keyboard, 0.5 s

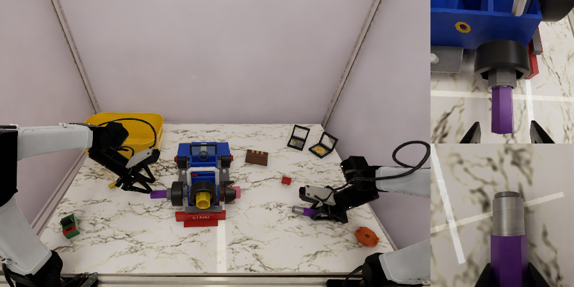R 332 627 385, -47 87 15, 26 -3 97, 29. L -206 545 434, 71 70 -11, 4 -19 -98, 47. Camera 647, 1 65 76, 100 -1 0

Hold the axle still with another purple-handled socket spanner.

R> x29
